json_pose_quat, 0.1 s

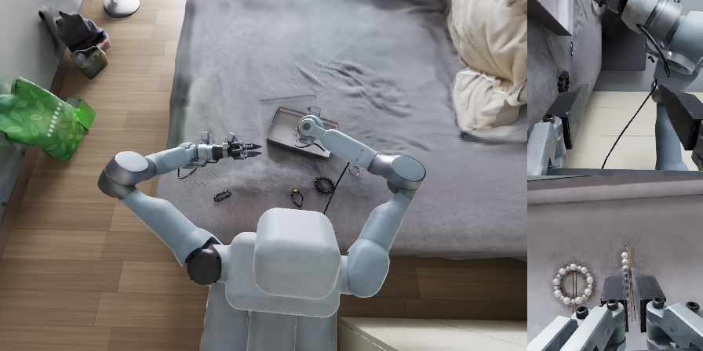R 642 -107 40, 47 -12 -87, -23 -97 1, 8. L 460 114 160, 15 -99 0, 0 0 100, 60. Camera -19 60 1149, 35 2 -94, 9 -100 1
{"right": {"position": [0.642, -0.107, 0.040], "rotation": [0.033, 0.962, -0.110, 0.250], "gripper": 0.008}, "left": {"position": [0.460, 0.114, 0.160], "rotation": [0.706, 0.704, 0.052, 0.053], "gripper": 0.060}}

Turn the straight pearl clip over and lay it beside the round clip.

{"right": {"position": [0.641, -0.108, 0.028], "rotation": [0.033, 0.962, -0.109, 0.248], "gripper": 0.002}, "left": {"rotation": [0.707, 0.704, 0.052, 0.054]}}
